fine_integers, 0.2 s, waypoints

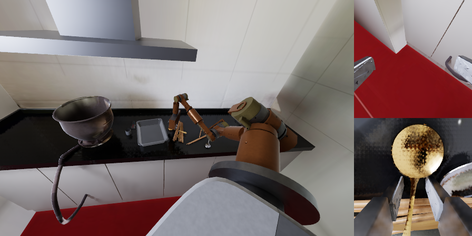R 601 -602 12, 1 0 -100, 45 -89 1, 23. L 668 448 -88, 76 -2 -65, 1 -100 3, 84. Base. Head -47 38. Camera 101 -41 681, 52 -61 -59, -72 -69 7
60133,-60233,1209,30501,7282,191,2304,66770,44789,-8821,28293,328,13024,8382,0,0,0,-8159,6597

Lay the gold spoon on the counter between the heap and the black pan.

60085,-60228,1209,30518,7273,174,1715,66770,44789,-8821,28294,330,13016,8382,0,0,0,-8151,6599
